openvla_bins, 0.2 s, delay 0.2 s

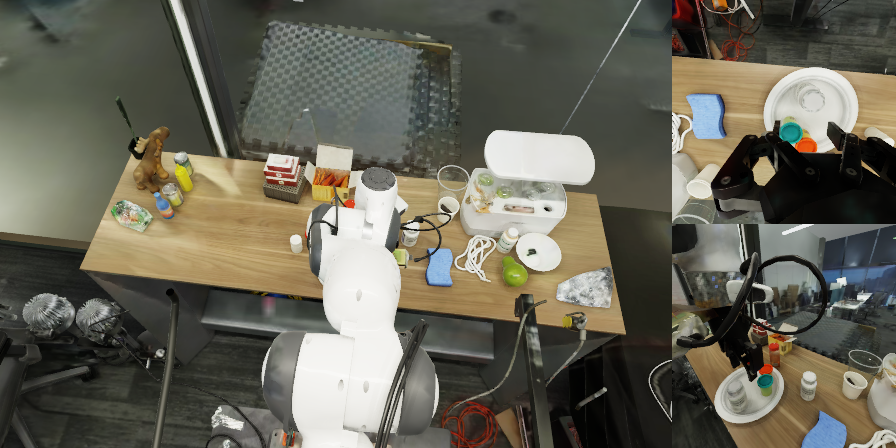R 82 81 1202, 0 51 86, -100 -5 3, 65. Camera 1198, 0 -52 -85

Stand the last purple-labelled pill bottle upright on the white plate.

146 116 138 128 129 130 229
